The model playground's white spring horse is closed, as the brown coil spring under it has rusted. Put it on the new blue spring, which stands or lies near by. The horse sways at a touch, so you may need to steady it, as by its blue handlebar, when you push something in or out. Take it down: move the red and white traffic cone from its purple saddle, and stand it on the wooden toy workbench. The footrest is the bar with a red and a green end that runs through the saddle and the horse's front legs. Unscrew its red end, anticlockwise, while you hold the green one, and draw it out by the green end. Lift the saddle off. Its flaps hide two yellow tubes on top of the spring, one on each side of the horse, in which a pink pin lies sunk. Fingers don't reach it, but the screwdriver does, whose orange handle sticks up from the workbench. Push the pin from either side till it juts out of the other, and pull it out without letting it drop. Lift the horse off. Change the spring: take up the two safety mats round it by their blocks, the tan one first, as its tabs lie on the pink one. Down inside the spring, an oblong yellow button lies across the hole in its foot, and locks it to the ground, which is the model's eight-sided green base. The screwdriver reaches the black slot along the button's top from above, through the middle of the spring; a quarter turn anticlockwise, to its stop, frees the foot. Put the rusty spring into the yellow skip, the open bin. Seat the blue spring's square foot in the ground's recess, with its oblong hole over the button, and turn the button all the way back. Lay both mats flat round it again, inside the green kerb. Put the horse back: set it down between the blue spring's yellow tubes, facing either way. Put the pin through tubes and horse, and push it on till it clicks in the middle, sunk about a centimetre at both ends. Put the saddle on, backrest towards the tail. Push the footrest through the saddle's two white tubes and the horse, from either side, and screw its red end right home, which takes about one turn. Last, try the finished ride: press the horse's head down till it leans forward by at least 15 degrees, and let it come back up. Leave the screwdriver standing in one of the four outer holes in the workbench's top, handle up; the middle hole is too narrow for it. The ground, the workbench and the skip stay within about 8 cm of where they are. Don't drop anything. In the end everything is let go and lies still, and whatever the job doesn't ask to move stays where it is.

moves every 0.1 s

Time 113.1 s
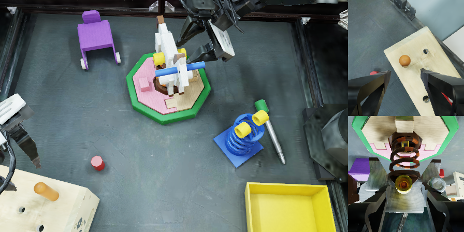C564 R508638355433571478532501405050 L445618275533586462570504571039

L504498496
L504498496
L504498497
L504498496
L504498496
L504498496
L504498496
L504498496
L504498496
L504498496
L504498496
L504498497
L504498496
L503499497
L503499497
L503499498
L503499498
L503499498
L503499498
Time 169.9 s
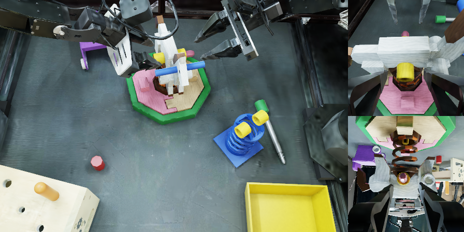C564 R518635358418550474532504405040 L497634351573565520474499597047

L513510504
L509507504
L506504501
L504501501
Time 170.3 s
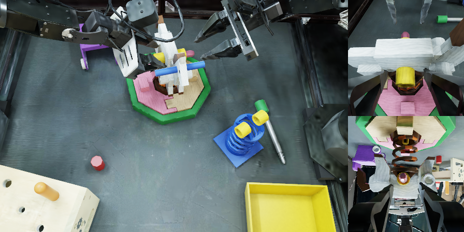C564 R518635358418550474532504405040 L499636352573565520474499597047

L501503500
L499506499499500501500
L497509499499500502500
L495512499499501503500
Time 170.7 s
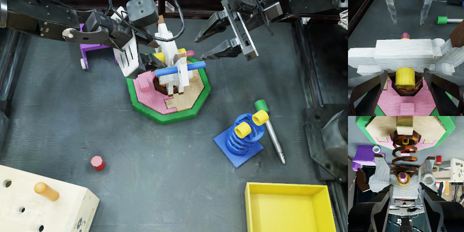C564 R518635358418550474532504405040 L500636352573565520474499597047

L493514499499501504500
L494513499498500503500
L495510498
L496508499
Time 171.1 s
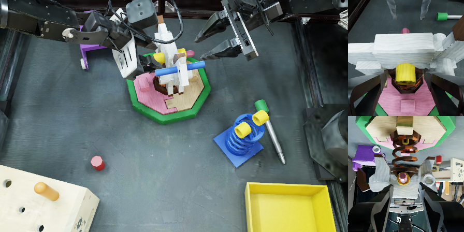C564 R518635358418550474532504405040 L499638352573566519475500597047

L497508499
L497507499
L497507500
L497507499
L497507499
L497507499
L497507499
L497507499
L497507499
L497507499
L497507499
L497507499
L498507499
L497507499
L497507499
L497507499
L497507500
L498507499
L498507499
L497507499
L497507500
L498507499
L498507499
L497509497
L497512494499500504500
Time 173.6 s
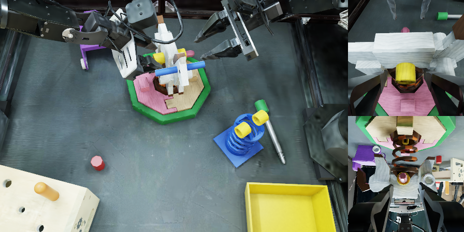C564 R518635358418550474532504405040 L498638352572566519474500597047

L496513493499501504500
L497511493500502504500
L499509493499502502500
L498508496499501502500
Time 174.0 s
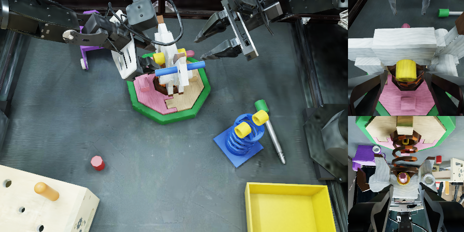C564 R518635358418550474532504405040 L498639352571568519475499597047

L498506499499500501500
L497506500
L498505499
L498507499
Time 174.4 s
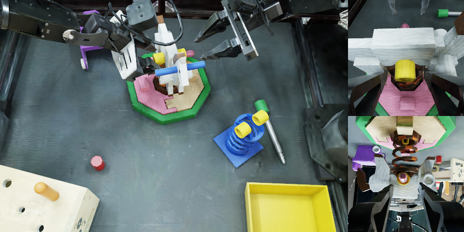C564 R518635358418550474532504405040 L498639351571567519475500597047

L498506499
L498506499
L498506499
L498506499
L498506499
L498506499
L498506499
L498505499
L498504499
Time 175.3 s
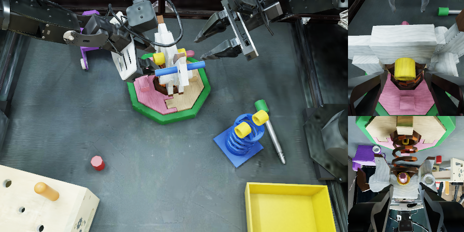C564 R518635358418550474532504405040 L498640351571568519475500597047

hold
hold
hold
hold
L500500500500500500460
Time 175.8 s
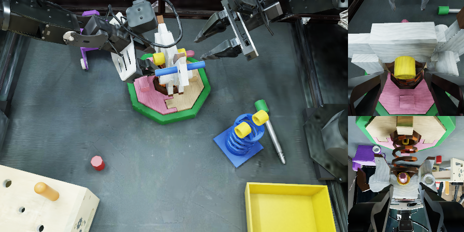C564 R518635358418550474532504405040 L497641351571568519475500597040

L500500500500500500460
L500501500500500501466
L500500499500500500473
L501500499500500500473
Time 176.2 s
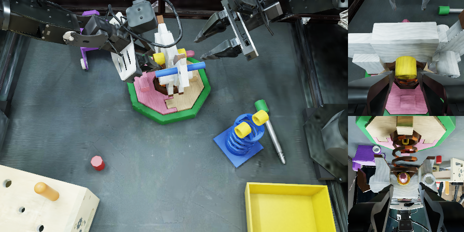C564 R518635358418550474532504405040 L497641351571568519475500597027

L500501499500500500473
hold
hold
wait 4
R497496501501500500500
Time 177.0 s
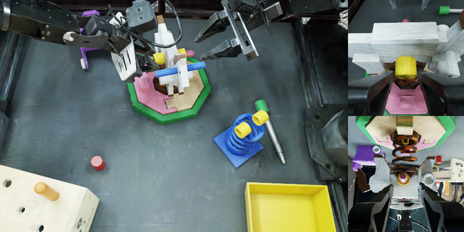C564 R518635358418550474532504405040 L497641351571568519474500597027

R494493503502500501500
R490496502
R487499500
R485503498500499500500
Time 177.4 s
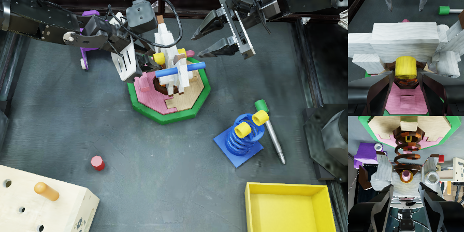C564 R516633358417550476531506405040 L497641351571568519474500597027

R485507497499499499500
R489506499
R490506498
R490505499498500499500
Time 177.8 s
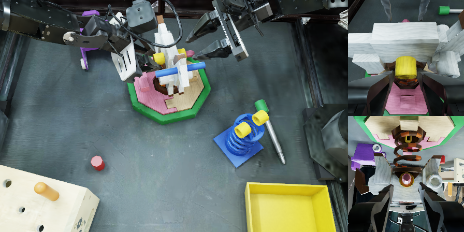C564 R513635358418551475532505405040 L497641351571568519474500597027

R490505498
R493503499
R495502499
R499503499
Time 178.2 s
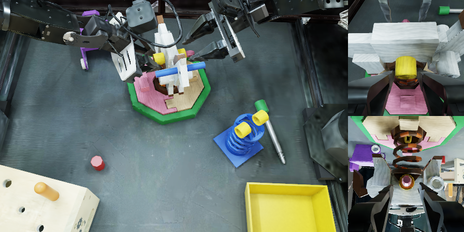C564 R511636357418551474532504405040 L497641351571568519474500597027

R501505499498500499500
R504507498498500498500
R505507498498501498500
R504506498
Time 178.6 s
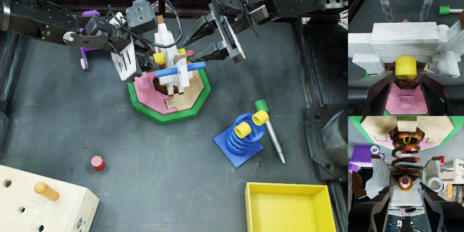C564 R512637357418551474533503406040 L497641351571568519474500597027

R502506499
R502503500
R502503500
R501503499
R501503499
R501503499
R501503499
R502503500
R502503499
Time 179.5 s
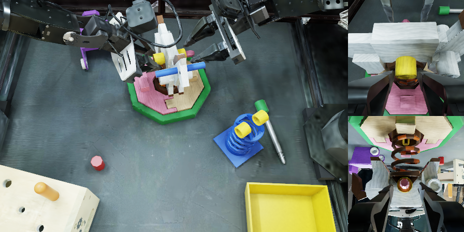C564 R512638357418552474532503405040 L497641351571568519474500597027

R501502499
hold
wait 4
R500501500500500500460
R499500500500500500460
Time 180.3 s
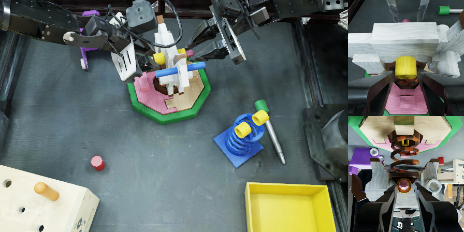C564 R512638357418552474532502405021 L497641351571568519474500597027

R500500500500499500475
R500501500500499500487
R500501500500499499487
R500501500500499500487
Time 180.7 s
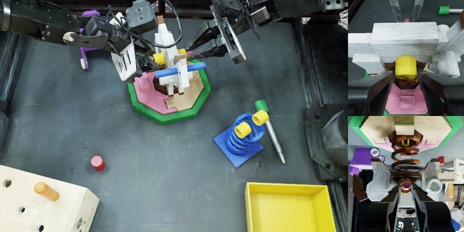C564 R512638357418551474531501405015 L497641351571568519475500597027

hold
hold
R503500500
R505500501
R507499501
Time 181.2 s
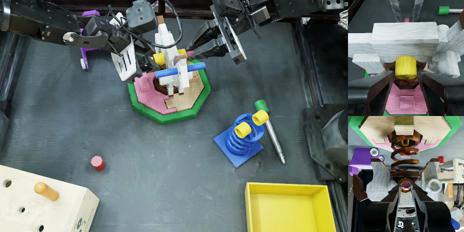C564 R512638357418551473532501405015 L497641351571568519475500597027

R509499503
R510500503
R510500502
R509500502
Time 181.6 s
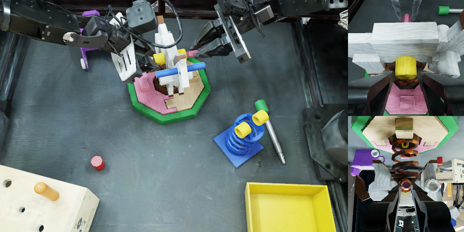C564 R515638358418551473532501405015 L497641351571568519475500597027

R510499502
R509499502
R509499502
R509499502
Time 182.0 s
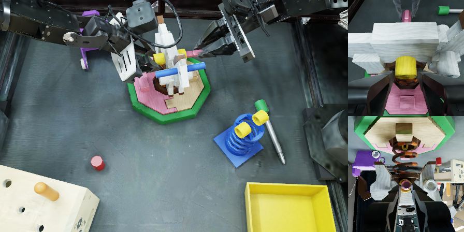C564 R518638358419551473532500405015 L497641351571568519475500597027

R508499502
R508497502
R508496502
R508496502
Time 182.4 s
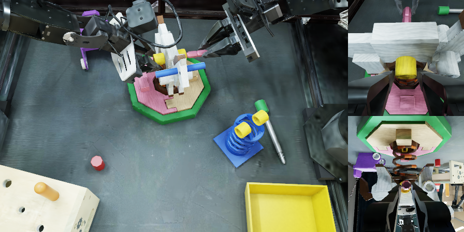C564 R521639359419552473532500405015 L497641351571568519475500597027

R507496502
R508497502
R507496502
R505497502
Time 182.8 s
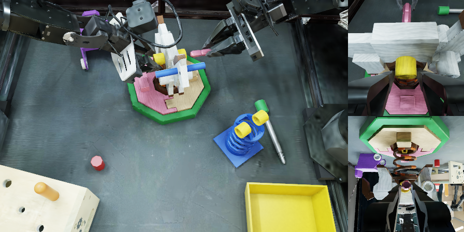C564 R523639359419552473532500405015 L497641351571568519475500597027

R502498501
R501498500
R500498500
R500498500
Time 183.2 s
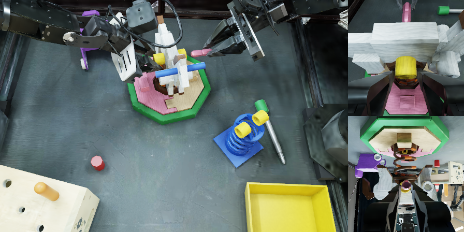C564 R523639360419552473532500405015 L497641351571568519475500597027

R500497500
R500497500
R500497500
R500497500
R500498500
R500497500
R500498500
R500497500
R500498500
R500498500
R500497500
R500498500
R500498500
R500498500
R500498500
R500497501
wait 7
R505488499504500501490 L500500500500500501523
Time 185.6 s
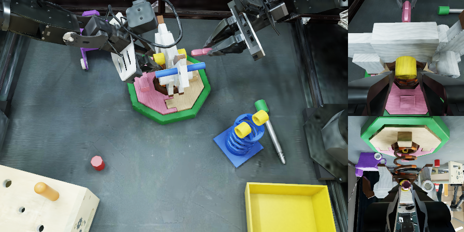C564 R523638360419551473532502405015 L497641351571568519474500597028

R512477497507499503490 L501499500500500500523
R509467492509499504490 L495495498500500500520
R503464488510498505490 L491487497
R498462484510498506490 L486482495
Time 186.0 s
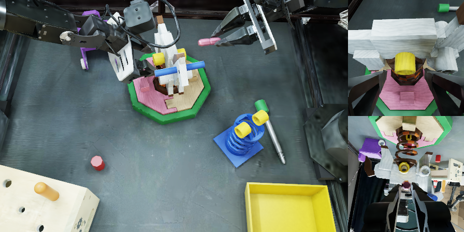C564 R526626358416550479533516407015 L495640351570569519474500597049

R497476487506498503490 L490484497
R496478485505498503490 L489484496500500500500
R495474483507498504490 L486483496
R494466480508498505490 L484480495
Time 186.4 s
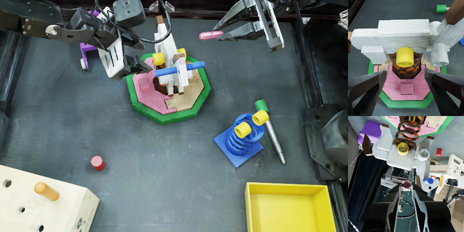C564 R525615353414547481534526409015 L491635349569570518474500597049

R495477484505498504490 L489484497
R494478484505498504490 L484486495500499500500
R493474482506498504490 L478487492499499501500
R491468476506497505490 L473485491499499502500
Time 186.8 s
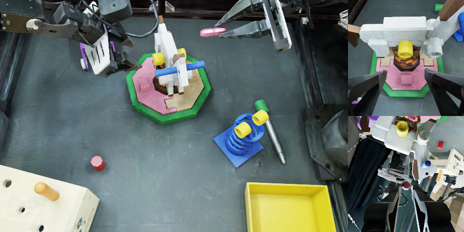C564 R524607348412544483534534412015 L486631348569570519473501596049

R492477483504497504490 L481489493
R491477483503497505490 L479491492499499501500
R490475479503497505490 L474491489499499502500
R488469472504497506490 L469490486498499503500
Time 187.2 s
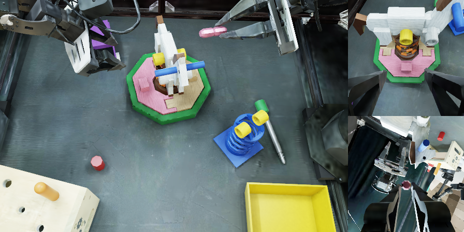C564 R522598339410540482535541416015 L476627345567572519471502596049

R490477480502498504490 L478493490
R490480478501497503490 L481495489499500502500
R489480474499497503490 L480495487499501502500
R487477466499496504490 L476494486499501503500
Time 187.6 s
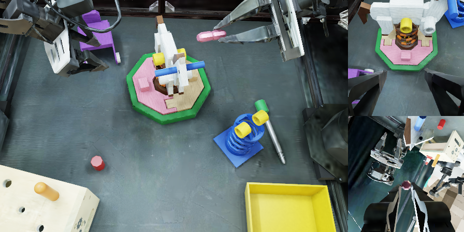C564 R520592332409537480536543417015 L469625342565574518470503595049

R489483476500497503490 L484495490
R489487475498497502490 L487498491499501502500
R487489471496498501490 L487498491499500502500
R485488461494496501490 L484498491498500502500
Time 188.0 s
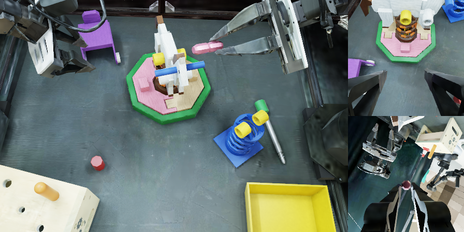C564 R517588322409534476537542417015 L463623340563575518469504595049

R488491472496497501490 L490499493
R488495473495498500490 L496501496
R486499470493500499490 L499503498
R484501460491499498490 L501502498
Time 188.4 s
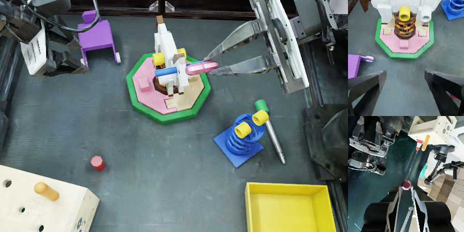C564 R514586309410532471540535415015 L460622338563576517469505595049

R482508459490500496490 L500503499
R481512462489502495490 L500502499
R481513465489504495490 L501502499
R482521469490506494490
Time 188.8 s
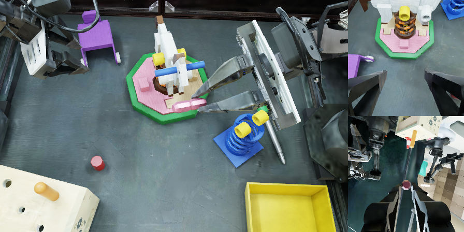C564 R509591296411533469539519410015 L460622338563576517469505595049

R483527472490508494490
R485527477492507494490 L501502499
R487534483494508494490 L501502499
R487541489494508495490
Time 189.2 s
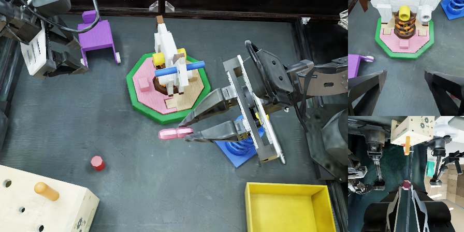C564 R505598290411535472532506405015 L460622338563576517469505595049

R491531492497505496490
R495517495
R497508498
R497506498
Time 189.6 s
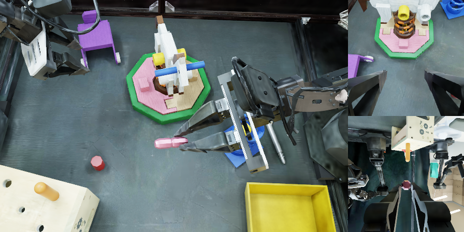C564 R504604289410537475528502404015 L460623338562576516469504595049

R497506499
R497506498
R497505498
R497506499
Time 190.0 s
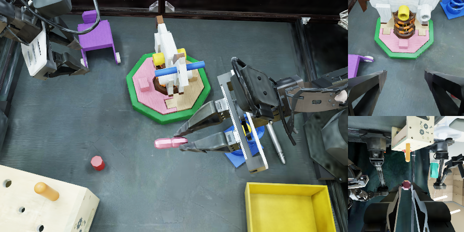C564 R504605289410537475528502404015 L460623338562576516469504595049

R497505498
R497505498
R497505498
R497505498
R497505499
